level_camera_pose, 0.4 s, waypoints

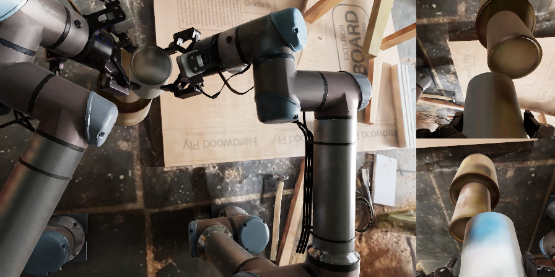R 74 652 254, -64 77 -2, 3 0 -100, 81. L 15 652 252, 64 77 2, -4 1 100, 80. Camera 1118, 27 95 15, 96 -27 0
R519663313436577498503500400081 L504663313564577502496501600080

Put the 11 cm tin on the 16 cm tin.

R512664319436577498503500400041 L497663319564577502496500600040
